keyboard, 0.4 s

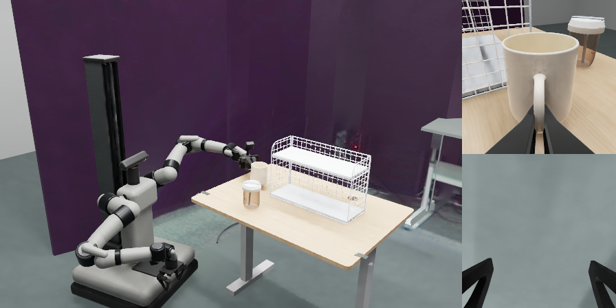R -263 1205 1610, 0 100 -1, 48 0 87, 89. L 116 788 1939, 31 10 -95, -95 -1 -31, 6. Base. Camera 857, 0 34 94, 100 0 0

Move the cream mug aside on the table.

R> x1 L> a29 r1 s31 e5 x6
